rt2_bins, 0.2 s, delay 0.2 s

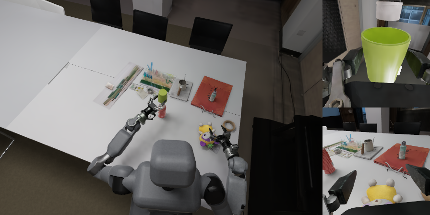R 423 -324 222, 93 28 -26, 29 -95 3, 88. L 609 66 267, 76 -63 13, 64 77 -1, 70. Camera -130 38 1289, 54 2 -84, 8 -100 2

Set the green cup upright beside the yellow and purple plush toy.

0 128 128 128 128 128 128 0 129 129 128 62 179 109 72
